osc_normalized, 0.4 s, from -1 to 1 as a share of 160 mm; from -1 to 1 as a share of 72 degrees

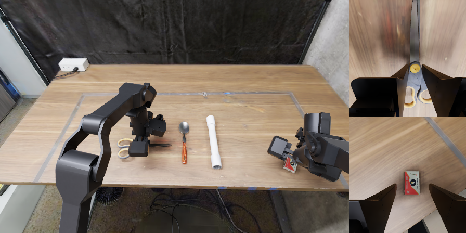R 364 -372 55, 42 -28 -86, -53 -85 1, 57. L 436 149 34, -4 1 -100, -100 0 4, 20. Camera 23 19 632, 68 2 -73, 2 -100 -2

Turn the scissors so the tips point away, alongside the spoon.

[0.000, 0.000, 0.000, 0.000, 0.000, 0.000, -0.34, 0.000, 0.001, 0.016, 0.004, 0.001, 0.483, 0.79]
